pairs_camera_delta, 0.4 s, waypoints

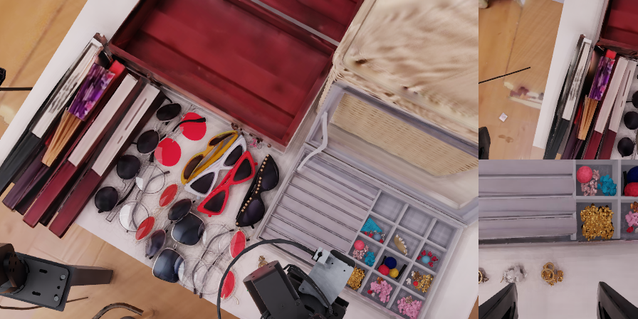R 124 214 973, 28 -14 95, 86 47 -18, 56. L -378 -129 816, 14 -32 94, 96 26 -5, 98. Camera 1093, 0 -20 -98

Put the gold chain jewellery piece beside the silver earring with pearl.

R: position x=-28 y=-17 z=-44 rotation rx=-0.3 ry=-6.1 rz=-0.8 grip=+25 | L: rotation rx=+0.1 ry=+0.0 rz=+0.1
